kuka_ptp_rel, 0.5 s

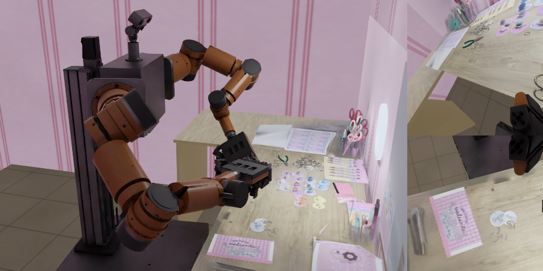R joints 123 -41 34 94 -132 -12 9, 489 -218 115, -16 15 -98, -89 -44 8, 51, tips -96 -73 150, -104 -125 153, -80 -143 151, -37 -90 44, -19 -109 35. L joints -156 -73 -149 -102 -156 -55 109, 475 142 17, 24 52 -82, 83 -55 -11, 50, tips -96 74 149, -101 118 138, -80 144 150, -37 91 42, -18 109 34. Torso joints 466. Base. Camera 583 -1639 856, -15 93 -34, 99 16 0

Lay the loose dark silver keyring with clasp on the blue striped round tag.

R: GRIP(49.6)
L: PTP_REL {A1 0.09, A2 -0.55, A3 0.18, A4 -0.33, A5 0.01, A6 -0.55, A7 0.30}
L: GRIP(49.9)
